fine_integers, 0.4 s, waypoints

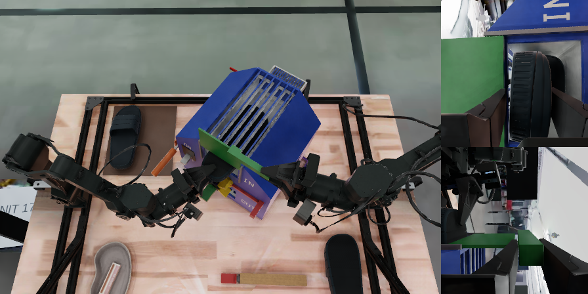R -56 -89 390, 29 96 0, 1 0 100, 16. L -4 26 269, 55 -83 12, 12 -7 -99, 33. Camera -299 -2 1020, 43 1 -90, 1 -100 -1
-5583,-8883,38981,3159,20650,20607,1615,-425,2599,26857,-4704,17568,-19480,3300

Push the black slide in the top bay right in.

-5583,-8883,38975,3175,20655,20596,452,-1781,4550,26478,-4704,17568,-19480,3362
